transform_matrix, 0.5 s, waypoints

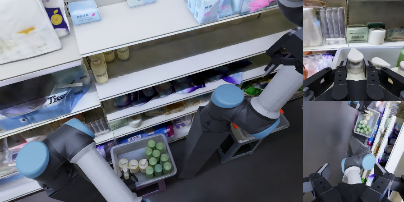R -196 -268 602, 10 -2 -99, 96 27 9, 85. L 17 121 -463, 96 -7 -26, -7 -100 0, 28. Camera -327 66 939, 49 -17 -85, -34 -94 0
right matrix: -0.264 0.959 0.101 -0.196 0.963 0.268 -0.023 -0.268 -0.049 0.092 -0.995 0.602; gripper: 0.085
left matrix: 0.256 -0.068 0.964 0.017 -0.017 -0.998 -0.066 0.121 0.967 0.000 -0.256 -0.463; gripper: 0.028

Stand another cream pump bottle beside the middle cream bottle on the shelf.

right matrix: -0.264 0.959 0.100 -0.196 0.963 0.267 -0.022 -0.268 -0.048 0.091 -0.995 0.602
left matrix: 0.225 0.494 0.840 0.017 0.130 -0.870 0.476 0.115 0.966 0.002 -0.260 -0.369; gripper: 0.000
